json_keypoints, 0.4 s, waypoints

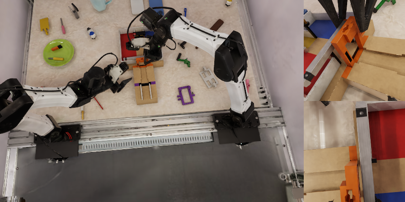R 294 -16 95, -12 43 -89, 99 -3 -14, 40. L 234 82 79, 53 -70 -48, -84 -51 -18, 65. Camera -143 -11 912, 28 -2 -96, -8 -100 0
{"right": {"points": [308.1, -68.2, 201.8, 264.1, -15.5, 98.9, 323.8, -17.1, 90.2]}, "left": {"points": [169.8, 165.9, 136.1, 198.2, 60.1, 71.2, 269.4, 103.8, 86.8]}}

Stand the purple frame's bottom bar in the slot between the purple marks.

{"right": {"points": [231.1, -84.7, 261.3, 178.8, -26.3, 156.1, 274.9, -67.4, 138.9]}, "left": {"points": [169.8, 165.9, 136.1, 198.1, 60.1, 71.1, 269.4, 103.8, 86.7]}}
